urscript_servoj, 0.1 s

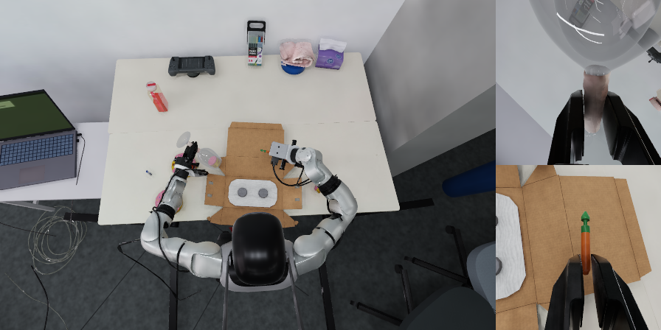R joints -68 -59 37 -6 29 47 52, 353 -83 157, 37 59 -72, 93 -28 25, 7. L joints -41 73 -56 6 62 21 21, 396 208 161, 94 -35 2, 28 72 -63, 14. Camera 34 27 1016, 31 -1 -95, -4 -100 0
servoj([-1.1818, -1.0311, 0.6434, -0.0970, 0.4999, 0.8258, 0.9136]) # right
rq_move(234) # right
servoj([-0.7138, 1.2655, -0.9715, 0.1097, 1.0757, 0.3712, 0.3696]) # left
rq_move(213) # left

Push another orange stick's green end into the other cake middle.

rq_move(255) # right
servoj([-0.7235, 1.1835, -0.9198, 0.0382, 0.9538, 0.3985, 0.2957]) # left
rq_move(255) # left
